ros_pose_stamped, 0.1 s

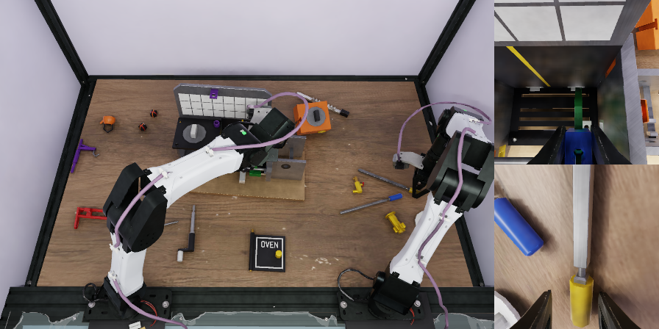R 312 -468 18, -28 13 -95, 86 -42 -30, 30. L 374 -8 162, 64 -6 -77, -8 -100 1, 17. Camera -178 25 979, 51 -1 -86, 0 -100 1
right_pose: {position: {x: 0.3117, y: -0.4678, z: 0.0179}, orientation: {x: -0.838, y: -0.523, z: 0.085, w: 0.129}}
right_gripper: {position: 0.0304}
left_pose: {position: {x: 0.3742, y: -0.0080, z: 0.1624}, orientation: {x: 0.939, y: -0.034, z: 0.341, w: 0.019}}
left_gripper: {position: 0.0166}

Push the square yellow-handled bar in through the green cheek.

right_pose: {position: {x: 0.3125, y: -0.4680, z: 0.0150}, orientation: {x: -0.839, y: -0.524, z: 0.079, w: 0.123}}
right_gripper: {position: 0.0311}
left_pose: {position: {x: 0.3742, y: -0.0079, z: 0.1624}, orientation: {x: 0.939, y: -0.034, z: 0.341, w: 0.019}}
left_gripper: {position: 0.0000}
